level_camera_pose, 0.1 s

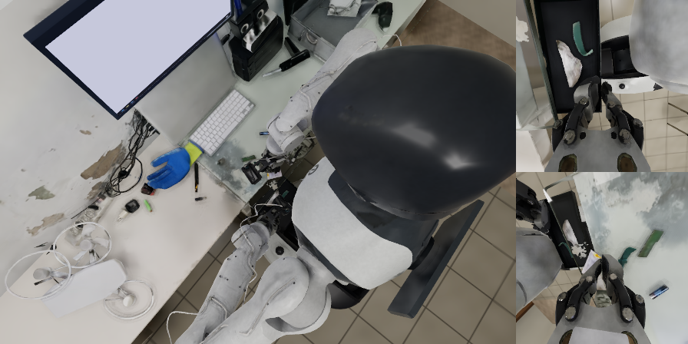R 34 927 212, -20 94 -26, -57 11 81, 0. L 70 1005 43, 39 84 38, 69 0 -72, 2. Camera 983, 0 98 22, 100 0 0
R508732303480594474443511581000 L517751261539584538569500428002

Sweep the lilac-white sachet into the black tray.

R509732308478595476444508582000 L518751262539584538569501428000
